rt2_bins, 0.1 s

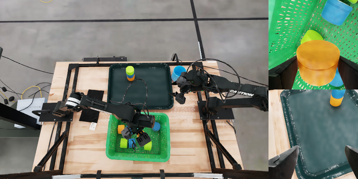R 85 -209 191, 23 68 -69, 95 -32 -1, 61. L -165 -23 140, -30 -24 -92, 82 42 -38, 51. Camera -301 4 1036, 42 1 -91, -1 -100 -1

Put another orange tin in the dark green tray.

0 128 128 128 128 128 128 56 130 128 133 130 132 144 132
